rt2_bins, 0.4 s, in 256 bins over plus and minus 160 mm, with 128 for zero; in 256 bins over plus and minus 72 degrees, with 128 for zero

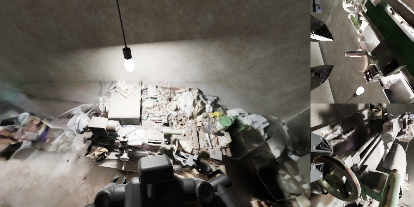R 261 -175 141, 58 74 -35, 78 -63 -2, 20. L 120 227 158, 72 -53 45, 13 74 66, 51. Camera -47 -5 1161, 62 -3 -78, -6 -100 -1

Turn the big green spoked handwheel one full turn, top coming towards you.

0 133 129 108 103 94 135 219 128 128 128 128 128 128 136
